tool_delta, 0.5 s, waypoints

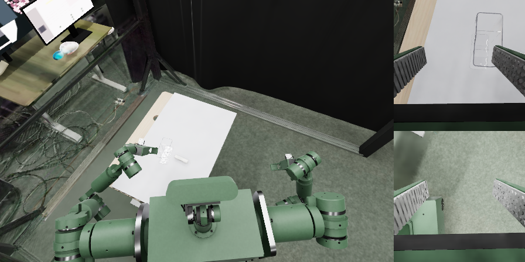R 417 1092 462, -1 96 30, 100 -1 6, 85. L -289 1092 587, 8 85 51, 98 2 -20, 85. Camera 1265, -1 84 54, 100 2 0

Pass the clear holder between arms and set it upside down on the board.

L489565534492502509500
